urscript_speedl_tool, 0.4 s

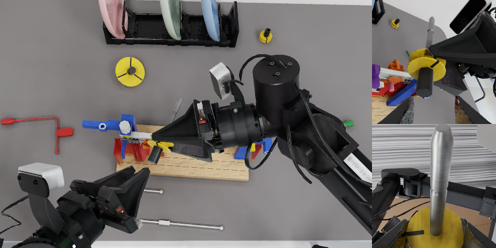R -12 483 192, -96 24 -11, 24 97 0, 39. L -50 464 134, 61 31 73, 69 -67 -29, 29. Camera 853, 4 91 42, 100 -4 0

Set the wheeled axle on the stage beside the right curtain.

speedl(in_tool([-0.002, -0.006, -0.004, 0.02, -0.01, 0.01]), a=5) # right
rq_move(255) # right
speedl(in_tool([0.000, 0.000, 0.000, 0.00, 0.00, 0.00]), a=5) # left
rq_move(172) # left
